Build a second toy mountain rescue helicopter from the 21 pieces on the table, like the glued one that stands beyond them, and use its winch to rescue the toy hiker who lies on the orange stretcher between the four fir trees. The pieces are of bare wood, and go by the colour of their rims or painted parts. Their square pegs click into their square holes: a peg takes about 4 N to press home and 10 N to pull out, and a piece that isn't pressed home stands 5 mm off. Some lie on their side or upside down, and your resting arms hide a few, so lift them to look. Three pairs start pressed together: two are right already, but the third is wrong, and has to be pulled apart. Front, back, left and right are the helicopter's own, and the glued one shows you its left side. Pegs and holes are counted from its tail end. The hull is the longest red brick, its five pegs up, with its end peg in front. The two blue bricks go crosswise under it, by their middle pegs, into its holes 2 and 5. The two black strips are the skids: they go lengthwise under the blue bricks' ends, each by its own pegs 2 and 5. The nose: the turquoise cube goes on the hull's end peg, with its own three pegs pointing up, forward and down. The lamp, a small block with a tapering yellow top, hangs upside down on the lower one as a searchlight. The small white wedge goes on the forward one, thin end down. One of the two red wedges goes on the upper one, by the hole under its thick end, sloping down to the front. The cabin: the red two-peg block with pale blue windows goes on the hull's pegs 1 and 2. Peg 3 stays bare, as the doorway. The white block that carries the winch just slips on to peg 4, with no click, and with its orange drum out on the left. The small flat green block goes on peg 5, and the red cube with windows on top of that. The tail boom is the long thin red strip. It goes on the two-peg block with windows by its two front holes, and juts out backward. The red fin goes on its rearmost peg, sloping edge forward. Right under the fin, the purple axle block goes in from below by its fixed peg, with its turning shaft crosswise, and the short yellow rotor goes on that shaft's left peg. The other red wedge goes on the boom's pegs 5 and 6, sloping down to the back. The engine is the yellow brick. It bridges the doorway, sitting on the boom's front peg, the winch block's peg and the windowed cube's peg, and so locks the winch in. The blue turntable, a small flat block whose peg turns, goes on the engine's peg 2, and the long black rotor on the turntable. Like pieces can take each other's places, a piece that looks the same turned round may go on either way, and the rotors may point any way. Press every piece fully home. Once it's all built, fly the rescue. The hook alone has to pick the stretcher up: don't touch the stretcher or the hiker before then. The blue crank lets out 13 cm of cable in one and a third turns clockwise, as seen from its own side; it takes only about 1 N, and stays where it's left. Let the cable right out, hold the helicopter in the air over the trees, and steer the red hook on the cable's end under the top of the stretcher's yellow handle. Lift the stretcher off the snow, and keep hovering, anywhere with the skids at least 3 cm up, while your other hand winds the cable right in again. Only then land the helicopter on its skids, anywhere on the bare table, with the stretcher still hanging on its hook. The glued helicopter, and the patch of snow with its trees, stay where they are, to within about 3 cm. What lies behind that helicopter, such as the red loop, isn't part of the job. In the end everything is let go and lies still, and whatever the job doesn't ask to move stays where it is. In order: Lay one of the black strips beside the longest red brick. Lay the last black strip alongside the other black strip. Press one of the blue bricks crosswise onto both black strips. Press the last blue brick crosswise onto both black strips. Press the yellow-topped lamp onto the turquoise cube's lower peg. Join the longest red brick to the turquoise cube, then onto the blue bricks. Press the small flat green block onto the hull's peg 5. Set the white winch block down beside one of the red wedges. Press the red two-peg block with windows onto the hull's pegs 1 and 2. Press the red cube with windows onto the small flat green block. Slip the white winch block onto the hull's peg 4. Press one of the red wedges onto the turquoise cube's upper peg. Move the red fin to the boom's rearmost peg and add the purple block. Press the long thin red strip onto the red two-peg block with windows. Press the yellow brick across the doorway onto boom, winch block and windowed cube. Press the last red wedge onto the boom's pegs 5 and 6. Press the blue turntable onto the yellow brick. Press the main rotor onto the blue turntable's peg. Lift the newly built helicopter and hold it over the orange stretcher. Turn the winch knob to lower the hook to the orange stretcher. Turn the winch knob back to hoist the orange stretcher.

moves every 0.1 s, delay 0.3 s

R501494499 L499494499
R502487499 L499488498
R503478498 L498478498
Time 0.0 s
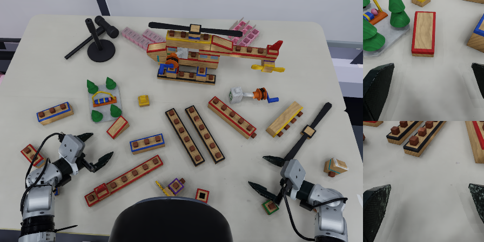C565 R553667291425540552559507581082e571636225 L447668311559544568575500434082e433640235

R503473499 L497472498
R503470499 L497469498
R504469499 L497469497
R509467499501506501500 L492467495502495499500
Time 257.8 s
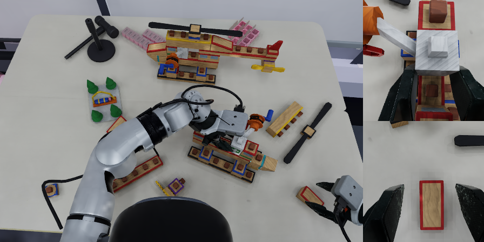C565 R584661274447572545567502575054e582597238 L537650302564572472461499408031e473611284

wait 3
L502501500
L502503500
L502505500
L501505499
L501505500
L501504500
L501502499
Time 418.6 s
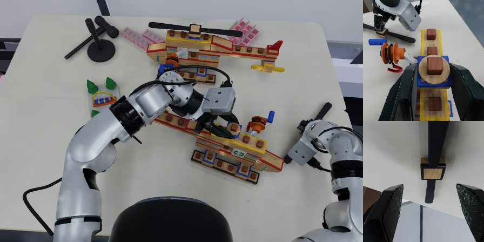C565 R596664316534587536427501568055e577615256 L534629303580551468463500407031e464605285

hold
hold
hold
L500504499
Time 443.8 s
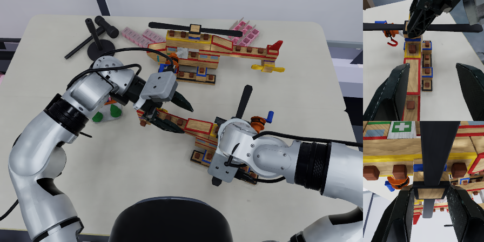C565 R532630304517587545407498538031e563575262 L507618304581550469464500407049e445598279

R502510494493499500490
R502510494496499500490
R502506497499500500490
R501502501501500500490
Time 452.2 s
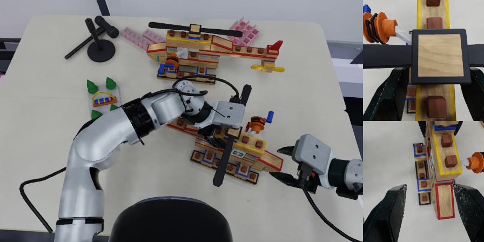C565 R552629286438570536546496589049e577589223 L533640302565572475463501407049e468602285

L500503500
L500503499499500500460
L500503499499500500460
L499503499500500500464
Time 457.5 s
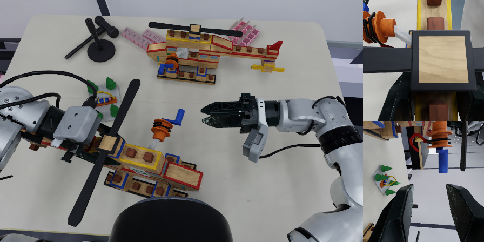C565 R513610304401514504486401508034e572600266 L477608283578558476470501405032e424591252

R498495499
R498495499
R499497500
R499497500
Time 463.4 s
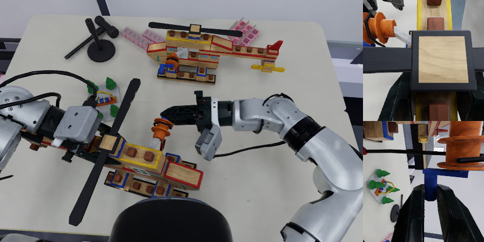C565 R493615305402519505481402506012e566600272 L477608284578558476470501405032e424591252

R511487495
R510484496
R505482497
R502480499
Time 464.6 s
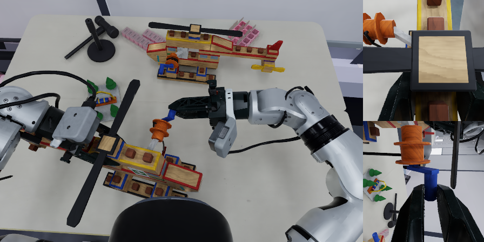C565 R496603304402519504482402506012e568595269 L477608283577558475470500405032e424591252

R493503502
R492504502
R493504503
R495503502
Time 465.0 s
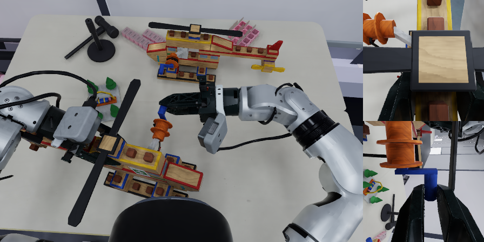C565 R492602305402518505482402506012e566595271 L477608283578558476470501405032e424591252

R496504502
R497505502
R497504501
R499503500
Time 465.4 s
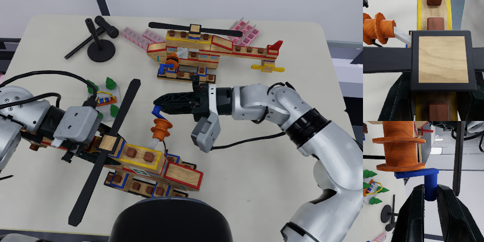C565 R490603306402518505482402506012e565596273 L477608283578558476470501405032e424591252

R499503500
R499503500
R499503500
R499503500
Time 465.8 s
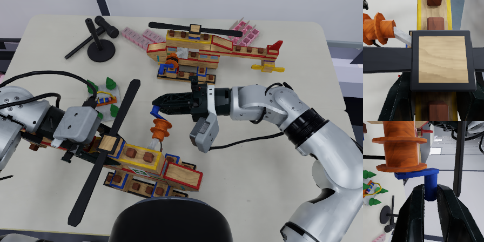C565 R489604306402518504483402506012e564596273 L477608283578558476470501405032e424591252

R499502500
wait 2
R502500499
R504497499
R504497499500500499523
R503498499500500499523
R502497500500500501518
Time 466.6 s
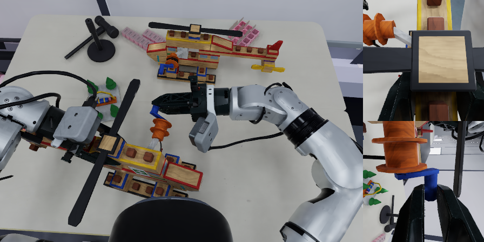C565 R489604306402518505483402506011e564596273 L477608283578558476470501405032e424591252

R501493500500500503500
R501493499
R500493499
R500493499
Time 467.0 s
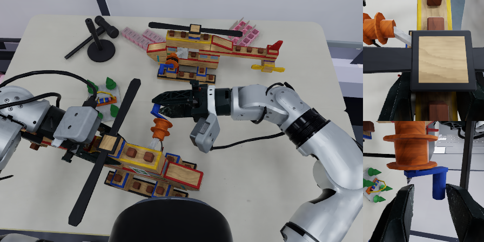C565 R490605306402522505479402506033e565596273 L477608283578558476470501405032e424591252

R506494499
R513494499
R521495499
R525497500501500500500
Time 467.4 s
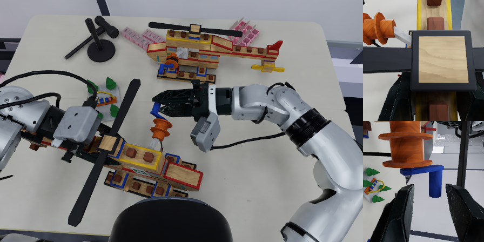C565 R490604306402520506480402506033e565596272 L477608283578558476470501405032e424591252

R519512506507501497500
R510527510513500495500
R499538514517500492500
R494540515518501492500
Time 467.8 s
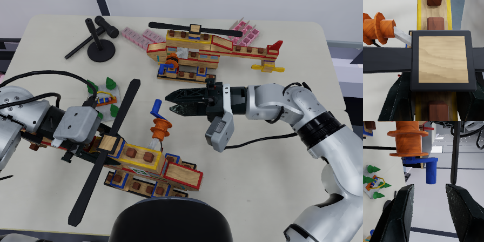C565 R497603306402519506481402505033e567596270 L477608283578558476470501405032e424591252

R493531513516501493500
R492531515516502493500
R490533514516501493500
R492531513514502494500
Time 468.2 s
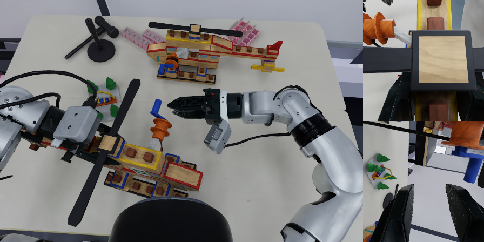C565 R497615309404525509474404489033e566601272 L477608283578558476470501405032e424591252

R492532514515502494500
R491533515517501493500
R490531512515500494500
R493533514515501493500e490519504 L498497504500497500490
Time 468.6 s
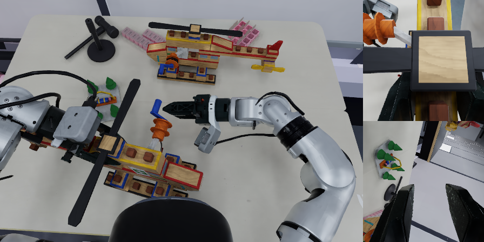C565 R494626314406530515467409474033e564605274 L477608283578558476470501405032e424591252

R493536516516502493500 L495493507500494500490
R493530514515502493500 L494493509500493500490
R493527516516502493500 L490489513500490501490
R492531514515501493500 L487486517500487502490
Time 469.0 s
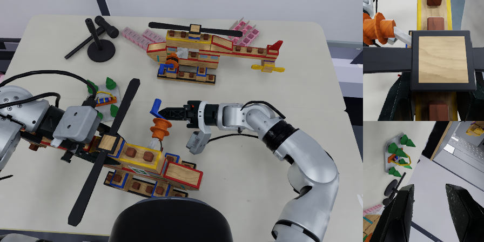C565 R490637317408533519462417460033e560611276 L477607284578558477471501404032e424591252

R495525510511501495500 L484483521501483502490
R501513506506501496500 L484484523500482502490
R502504502503500498500 L483484522499482502490
R501503500 L483484523499482502490
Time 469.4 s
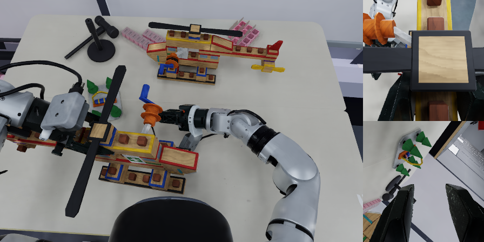C565 R486647322410535526456427448033e556616277 L474603288580558487483501401032e425590252

L482485523500482502490
L482488523499482502490
L481495524497482503490
L481500524497481503490
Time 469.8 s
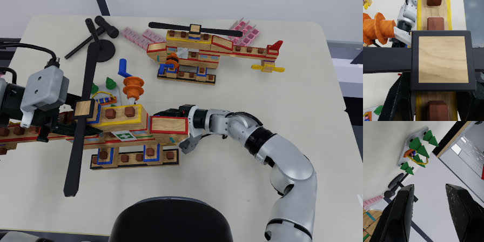C565 R487648323411536529454430446033e555617277 L469595295581559503503502400032e426588253

L481508524497481503490
L481512523499482503490
L482514523499482502490
L482516523499482503490
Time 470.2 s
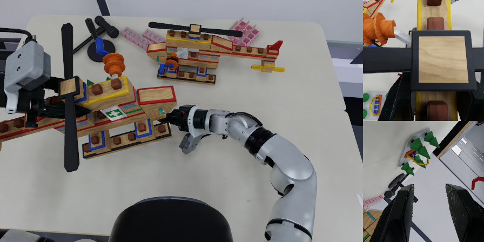C565 R487649323411536529454430445033e555617277 L464592303578559519523501403032e427585254

L482517523499482502490
L484516521500484502490
L489511514500489502490
L491508512500491502490
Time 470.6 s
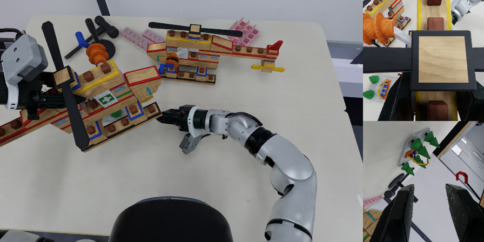C565 R487649323411536529454430445033e555617277 L458596310572561534543500410032e427586254

L493508511500492502490
L492509512500492502490
L493508510501493502490
L495505508501495501490
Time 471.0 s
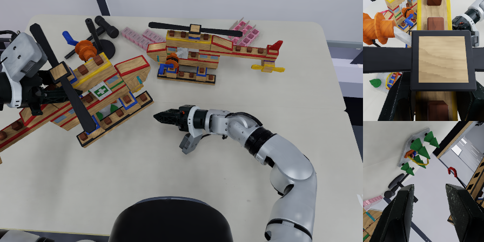C565 R487649323411536529454430445033e555617277 L454600315566562544555500417032e427587254

L496505507501496501490
L496504507501496502490
L496504508501496502490
L495504508501495502490
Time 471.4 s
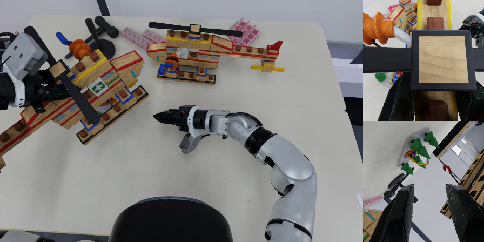C565 R487649323411536529454430445033e555617277 L452603318561562549563500422032e426587254

L497503506501497501490
L498501503
hold
hold
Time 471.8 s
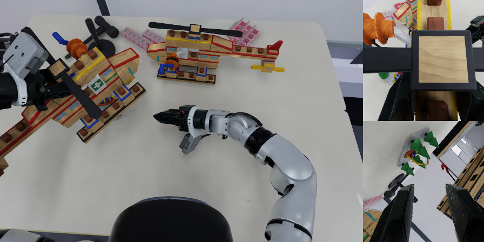C565 R487649323411536529454430445033e555617277 L451604321558563552567500426032e426588255

hold
hold
hold
hold
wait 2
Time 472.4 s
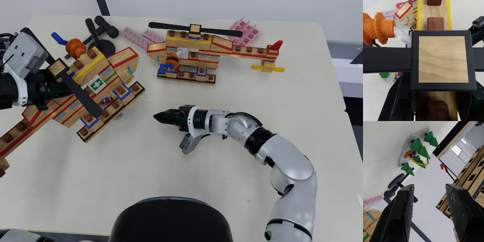C565 R487649323411536529454430445033e555617277 L450605321558562553567500426032e426588255

hold
hold
hold
L501506501
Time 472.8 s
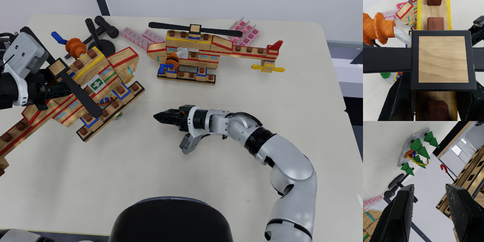C565 R487649323411536529454430445033e555617277 L450605321558562553567501426032e426588255

L502513502
L502518502
L504517501
L504517501
L503518501
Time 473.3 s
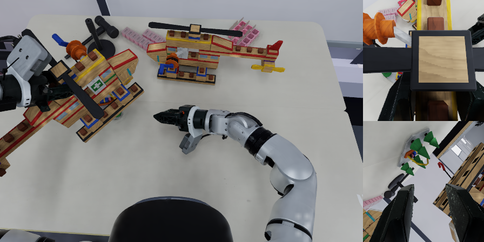C565 R487649323411536529454430445033e555617277 L450608322556563553568502426032e426589254

L503517501
L503517501
L502514504
L500511507
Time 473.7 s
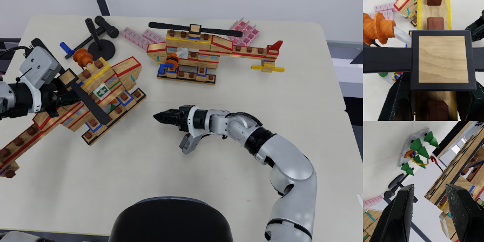C565 R487649323411536529454430445033e555617277 L451615322556564553567502426032e425590254

L500505506
L498501507
L497499507
L498499506
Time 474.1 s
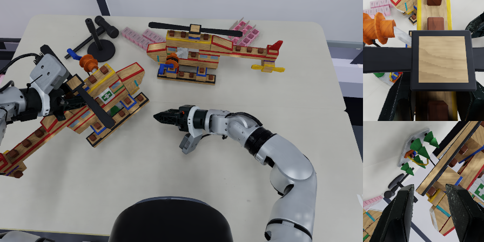C565 R487649323411536529454430445033e555617277 L451620323557564552566501425032e425592254

L497499506
L496499507
L498499506
L497498506
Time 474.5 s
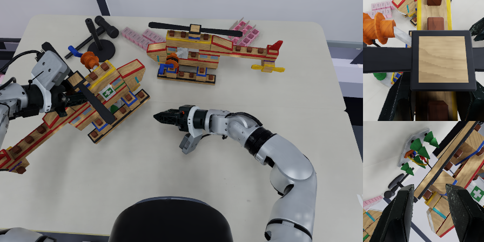C565 R487649323411536529454430445033e555617277 L451620325558563552567501425032e426592256

L497497506
L498497506
L497497504
L498496502
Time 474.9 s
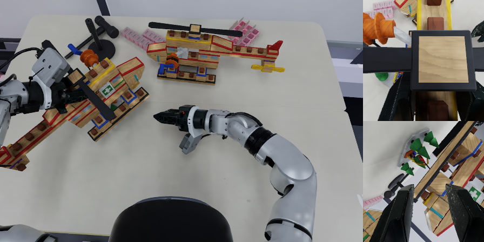C565 R487649323411536529454430445033e555617277 L451621327557563552567501426032e426592258

L499496501
L500497500
L500497500
L499497500
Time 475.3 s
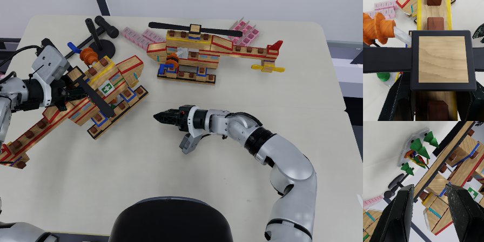C565 R487649323411536529454430445033e555617277 L450621329557563552567501426032e427593259

L500498500
hold
hold
hold
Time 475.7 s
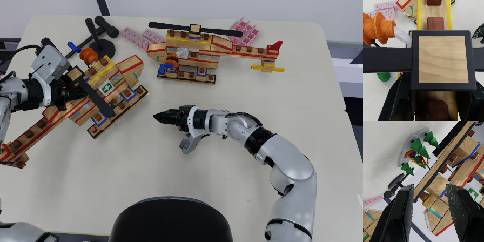C565 R487649323411536529454430445033e555617277 L450620329557563552567501426032e427593259

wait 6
L500495500
L500491500
L499488500
L498489500
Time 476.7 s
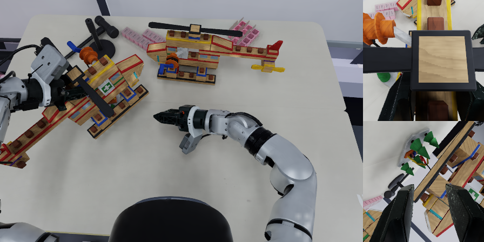C565 R487649323411536529454430445033e555617277 L450620329557563553567501426032e427592259

L498489500
L498488500
L499488500
L499488501
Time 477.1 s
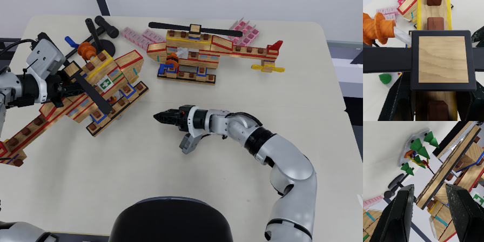C565 R487649323411536529454430445033e555617277 L451616329558562553567501426032e427591259

L499486501
L498485501
L498483500
L498484500
